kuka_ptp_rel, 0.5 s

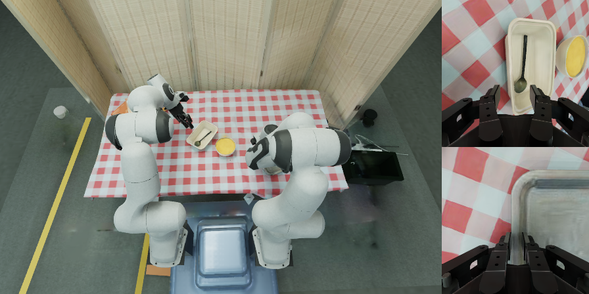R joints -10 9 12 -160 -9 169 -58, 375 -225 35, 0 0 -100, 40 -92 0, 15. L joints 3 33 0 -103 -28 112 9, 567 186 98, -30 -45 -84, -48 -69 55, 42. Camera -196 -18 1246, 48 1 -88, 1 -100 -1

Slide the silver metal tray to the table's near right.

R: PTP_REL {A1 0.94, A2 1.84, A3 -1.71, A4 -0.03, A5 -2.41, A6 1.85, A7 1.64}
R: GRIP(0.2)
L: PTP_REL {A1 0.18, A2 0.06, A3 -0.34, A4 0.00, A5 0.12, A6 0.23, A7 -0.20}
L: GRIP(42.0)
